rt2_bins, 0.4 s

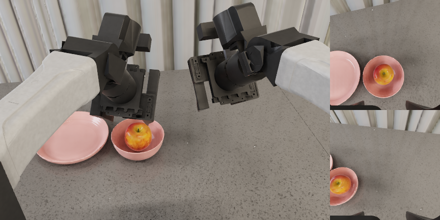R 410 -106 173, 71 13 -69, 19 -98 1, 74. L 398 81 158, 63 -18 -76, -27 -96 1, 74. Camera -124 60 601, 77 -8 -63, -10 -99 0

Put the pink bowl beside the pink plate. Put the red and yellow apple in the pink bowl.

0 128 128 128 128 128 128 1 127 128 128 128 128 128 0
